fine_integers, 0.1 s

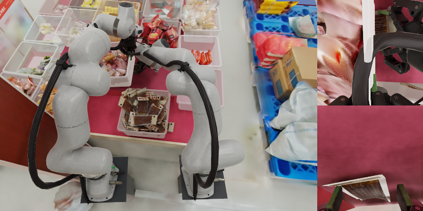R 705 92 96, 11 58 -80, -98 20 1, 81. L 669 115 250, -11 8 -99, -10 -99 -7, 7. Camera -158 -46 1181, 45 -1 -89, -3 -100 0
70547,9189,9623,-16396,20153,5482,8111,66915,11534,25023,-30611,1468,1813,728

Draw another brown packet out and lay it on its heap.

70984,9417,9129,-16328,20124,5429,8130,66886,11516,25010,-30611,1468,1814,2
